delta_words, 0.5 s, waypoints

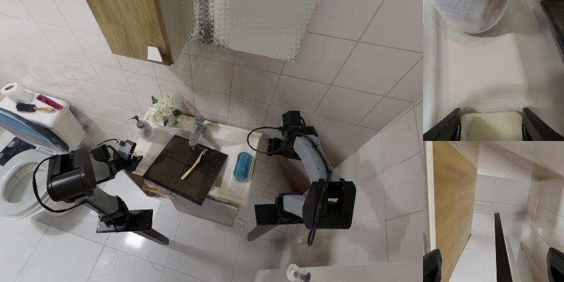R 278 863 407, 3 98 21, 99 0 -16, 84. L -352 962 444, 37 65 66, 89 -4 -45, 50. Camera 965, -1 88 47, 100 1 0

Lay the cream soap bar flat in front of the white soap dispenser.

R right 0 open 1 L right 7 away 1 tipaway 3 cw 3 tipright 2 open 17
